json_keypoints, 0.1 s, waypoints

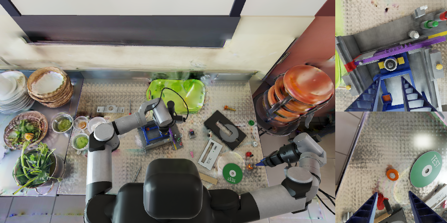R 222 -540 76, -15 36 -92, -47 80 39, 52. L 429 -2 93, 8 -11 -99, -100 -7 -7, 35. Camera 44 -2 1171, 41 -2 -91, 0 -100 2
{"right": {"points": [240.2, -583.1, 186.4, 239.2, -568.3, 62.0, 205.7, -511.1, 89.9]}, "left": {"points": [419.5, 11.4, 212.1, 401.1, -3.6, 91.3, 455.9, 0.2, 95.1]}}

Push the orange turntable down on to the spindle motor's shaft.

{"right": {"points": [238.6, -580.8, 186.6, 243.6, -564.0, 62.6, 200.1, -513.4, 88.4]}, "left": {"points": [419.6, 11.5, 211.3, 400.9, -3.2, 90.6, 455.1, 0.2, 94.0]}}
